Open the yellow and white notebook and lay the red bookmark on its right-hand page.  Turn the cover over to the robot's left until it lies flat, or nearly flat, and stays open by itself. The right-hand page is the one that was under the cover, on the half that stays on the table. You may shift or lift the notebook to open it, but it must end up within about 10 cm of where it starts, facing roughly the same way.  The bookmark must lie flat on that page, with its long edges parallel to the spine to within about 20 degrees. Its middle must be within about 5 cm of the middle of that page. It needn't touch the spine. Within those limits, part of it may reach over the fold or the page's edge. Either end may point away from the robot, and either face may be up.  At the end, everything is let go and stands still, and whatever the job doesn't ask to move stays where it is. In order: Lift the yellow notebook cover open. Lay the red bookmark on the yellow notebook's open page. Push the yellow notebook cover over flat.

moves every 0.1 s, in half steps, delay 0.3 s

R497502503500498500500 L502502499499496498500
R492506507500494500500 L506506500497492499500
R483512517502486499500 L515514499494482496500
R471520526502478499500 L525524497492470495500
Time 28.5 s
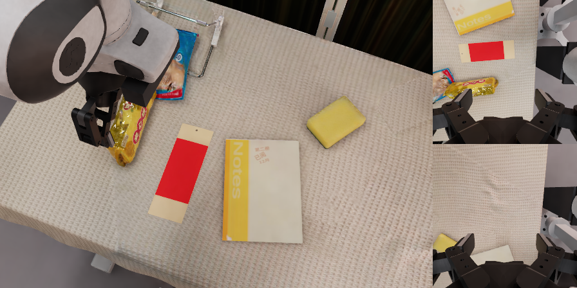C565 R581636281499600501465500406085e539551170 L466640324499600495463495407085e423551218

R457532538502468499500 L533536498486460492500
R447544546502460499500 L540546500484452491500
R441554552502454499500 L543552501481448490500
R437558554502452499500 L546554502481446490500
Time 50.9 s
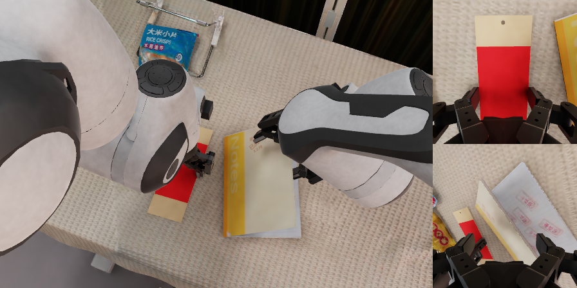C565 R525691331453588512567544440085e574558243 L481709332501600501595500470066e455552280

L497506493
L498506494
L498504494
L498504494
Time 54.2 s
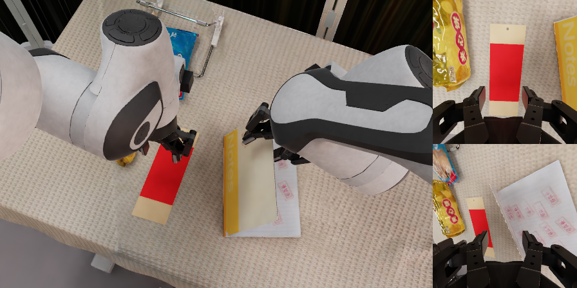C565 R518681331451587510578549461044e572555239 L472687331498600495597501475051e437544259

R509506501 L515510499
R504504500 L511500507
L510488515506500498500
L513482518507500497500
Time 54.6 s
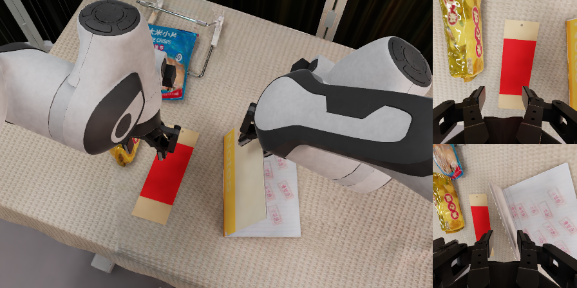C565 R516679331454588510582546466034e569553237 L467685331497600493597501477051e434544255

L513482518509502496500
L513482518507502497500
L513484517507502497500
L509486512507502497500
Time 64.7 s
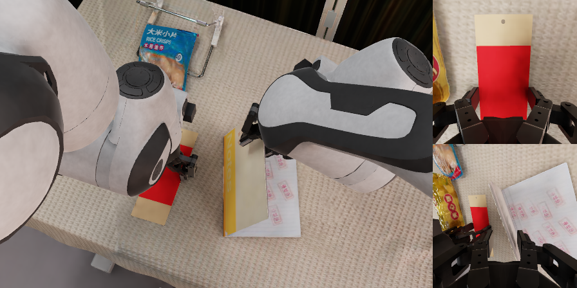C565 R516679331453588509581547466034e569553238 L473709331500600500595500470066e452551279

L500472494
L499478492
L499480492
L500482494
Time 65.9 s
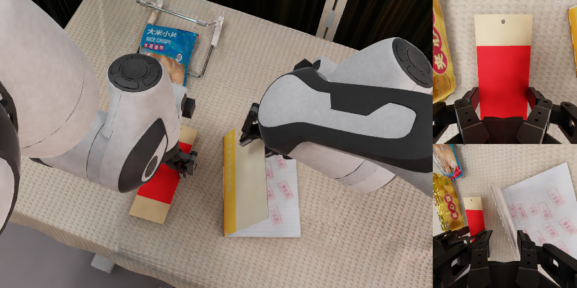C565 R516679331453588509581547466034e569553238 L473704330500600500595500470066e448548273

L501504502
L501504502
L501504502
L501504502
L501498502
L501492502
L503472501
L503452501
R497498497501498497500 L498424501
R495496493502496493500 L494400500
R495496493502496493500 L492412501
R491492486503492486500 L477410500503496497490
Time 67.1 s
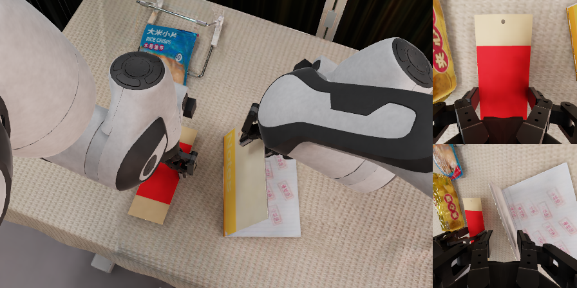C565 R516679331453588509581547466034e569553237 L473702330499600499595501469066e446547271

R488490479503490480500 L460412500503494497490
R486490475504488477500 L452418497503494497490
R479490474506486470500 L436424501503494497490
R475490473506482464500 L423432501503494497490
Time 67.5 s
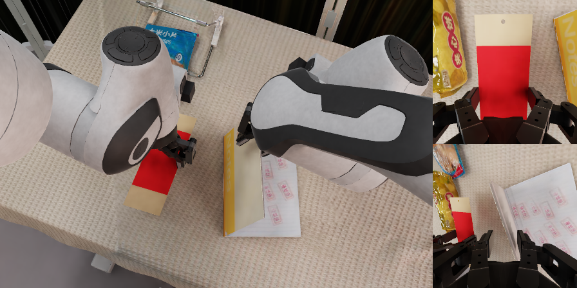C565 R514678331455589510583545468034e566552237 L473691331499600499595501470066e438544261

R476492475506484464500 L422444502503494497490
R474494478507484461485 L415456506501496497490
R477498479507484461485 L411466508501496497490
R480502480506486464487 L416472510
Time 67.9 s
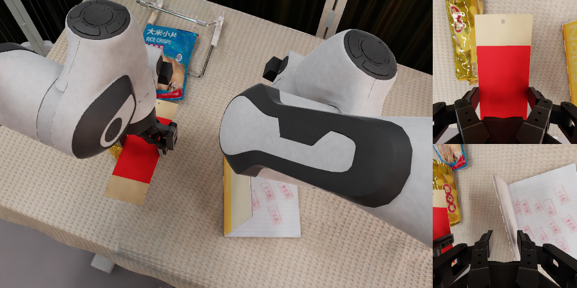C565 R509676329465593509590536475034e559550234 L464681333499600499597501474066e431544251

R478506482506486464500 L413478513501498497490
R476508488507486463500 L410482517501498497490
R476508492506488466500 L416484516501498497490
R465512498504488466500 L412486522501498497490
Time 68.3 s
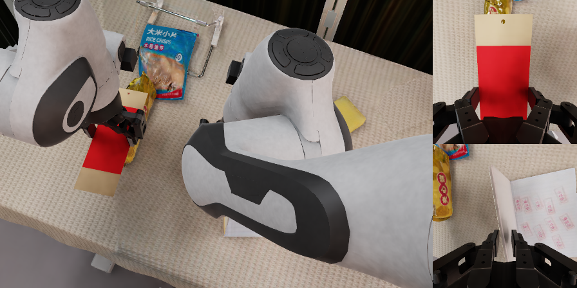C565 R503675326482598510597519484019e551548231 L451677335499600499598501479066e427544245

R456514504502488465500 L412488527502498499490
R454518509501490468500 L416490527502498499490
R443532513497490469515 L412494529500498500490
R437544515495490470515 L409498532498498501490
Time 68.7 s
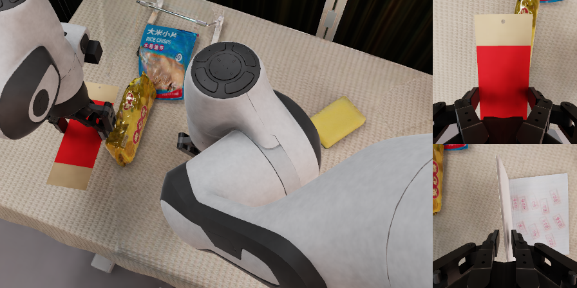C565 R500676323501599514600500490018e548549232 L439676337500600500598500482066e426544243

R438550517494490472513 L411502531498498501490
R434568516493492471520 L412504533498498501490
R432582517492494469516 L415506534498498501490
R439584519494496472513 L427506532
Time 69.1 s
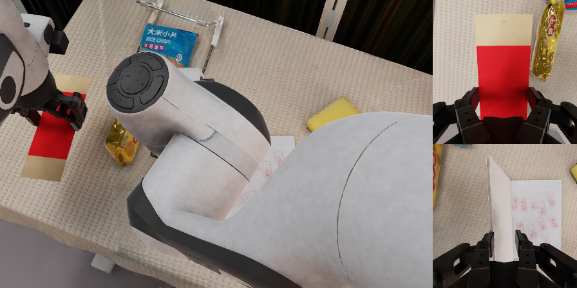C565 R493676323519597515598482495031e545552238 L427675341501600501599499486066e425544244

R439596519494498479511 L435506531498500501490
R443604519496498482506 L443504530500500500490
R456594519497500486500 L456504525
R459592516496500491500 L465504522
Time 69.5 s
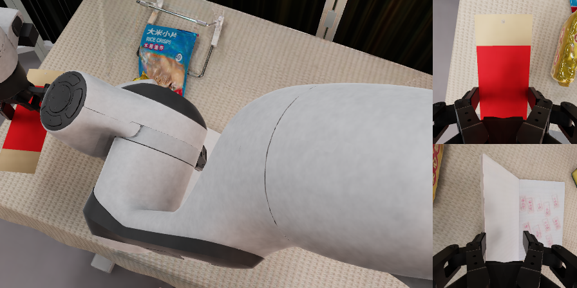C565 R484683323534593515594466498050e540559249 L415675344500600500599500489066e425544249

R462588512496500495500 L473504519500500496490
R461576510 L482502515
R459566509 L488502513
R452544509 L492500512
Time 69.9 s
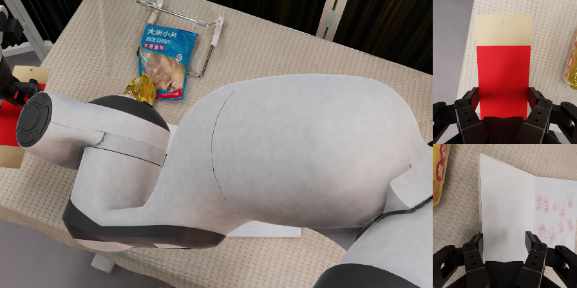C565 R478694323540591514592460498055e533568258 L409676347499600499599501490066e425544253

R448524509 L495500510
R470488505500500504500 L495500510
R492460501497500510500 L496500508
R509454495496502512500 L496500506
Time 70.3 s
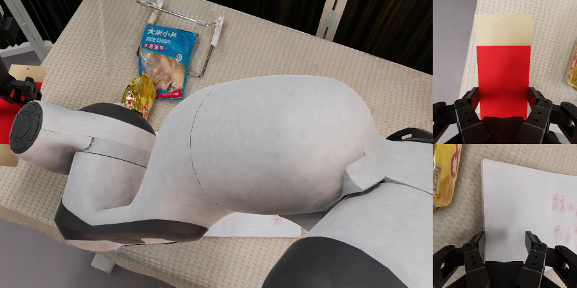C565 R473700324541591513591459498055e530573262 L407676347499600499600501491066e426544254

R537448484493502515500 L498500505
R560448473492500518500
R576452465493498522500
R562470466494496519500
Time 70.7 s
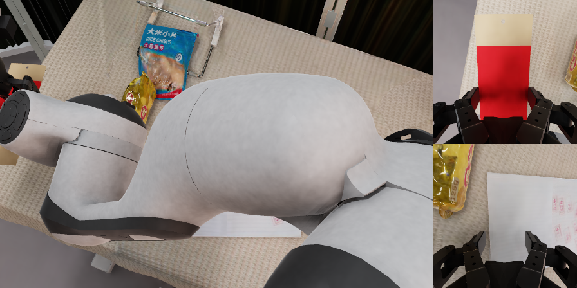C565 R470694325538591513592462495055e530571261 L407676348501600500600499490066e426544255

R569476461496496518500
R571482456494496519500
R580482451493498522500
R566486460496496517500
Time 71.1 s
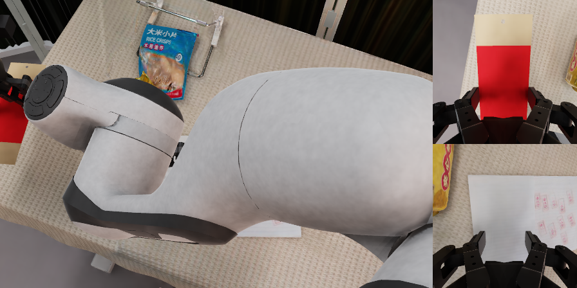C565 R479686324531594510595469493055e538563254 L407676348501600500599499490066e426544255

R573488462498496518500
R571492461498496518500
R570494459498496518500
R562496466499496515500
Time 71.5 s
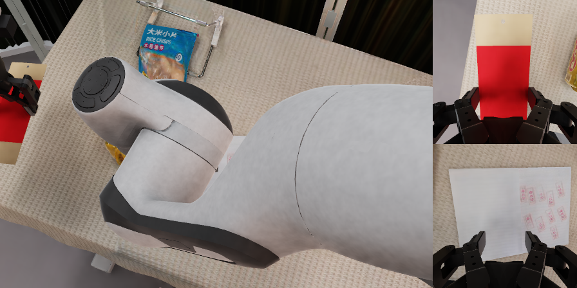C565 R489683320524597507597477491055e544556245 L407676348501600500599499489066e426544255

R555498469500494513500
R543500473502494510500
R536502476502494510500
R530504478501494508500
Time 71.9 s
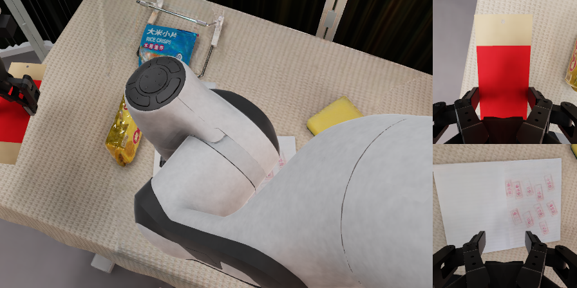C565 R499681317517598505598484490055e546551236 L407676348501600500599499490066e426544255

R525504482501494508500
R522506483500494506500
R518506487502494506500
R518508487502492506500
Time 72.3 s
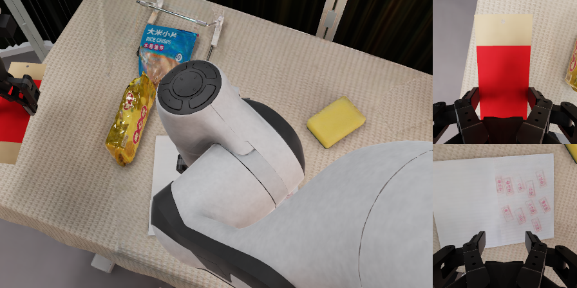C565 R505680314514599505598487489055e546548230 L407676348501600500599499490066e426544255

R518508487501492504500
R513508489501492504500
R508508493501494504500
R502508495501494504500
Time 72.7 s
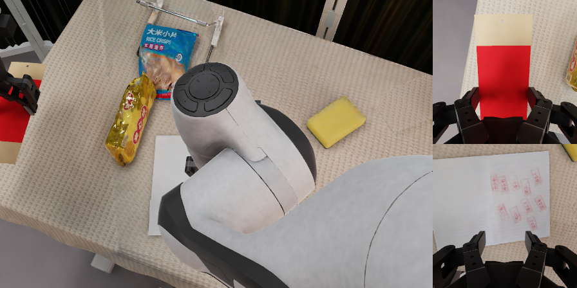C565 R508680313513599505599488489055e545547228 L407676349501600500599499490066e426544255

R500510494501494504500
R500510494501492504500
R500510494501492504500
R500508496501494504500
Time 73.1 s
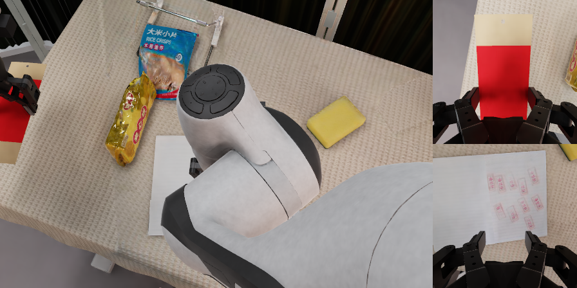C565 R509679313513599505599487489055e545547226 L407676349501600500599499490066e426544255

R501506497
hold
hold
hold
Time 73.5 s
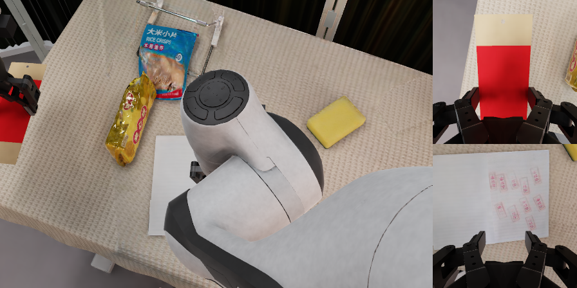C565 R509681312511599505599489491055e545547226 L407676348501600500599499490066e426544255

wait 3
R507488497 L507500497
R517478494499504503500 L516502496
R542466482499506503506 L533504492
R567458473498508501506 L547504489
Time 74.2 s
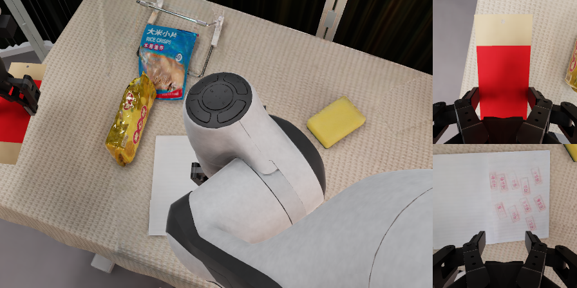C565 R509681312511599506599490492055e545547225 L407676348501600500599499490066e426544255

R577458467499506498505 L553504488
R590460460499508498500 L566502484500498500490
R594464454497508499500 L577500482
R594468450496508500500 L587498480
